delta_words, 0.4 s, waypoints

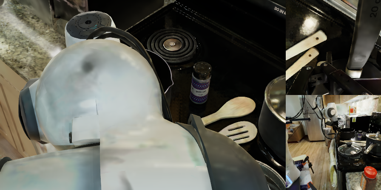R -63 745 578, 5 98 17, -97 1 23, 75. Camera 832, 0 74 68, 100 0 0

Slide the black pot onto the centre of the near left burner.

R left 4 down 6 away 5 tipleft 1 close 1
